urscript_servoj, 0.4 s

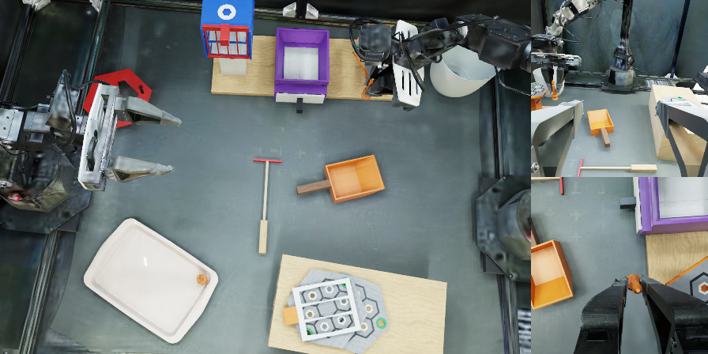R joints -43 -3 28 28 46 -61, 212 -138 122, -2 48 -88, 100 3 0, 8. L joints 2 -56 72 1 -15 -4, 9 177 272, 2 -100 -3, -100 -2 6, 65. Camera -225 24 916, 29 2 -96, 10 -99 1
servoj([-0.7486, -0.0480, 0.4924, 0.4954, 0.7979, -1.0620]) # right
rq_move(224) # right
servoj([0.0328, -0.9779, 1.2511, 0.0130, -0.2543, -0.0678]) # left
rq_move(0) # left

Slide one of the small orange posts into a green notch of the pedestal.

servoj([-0.7924, 0.1137, 0.2790, 0.5109, 0.8539, -1.1215]) # right
rq_move(255) # right
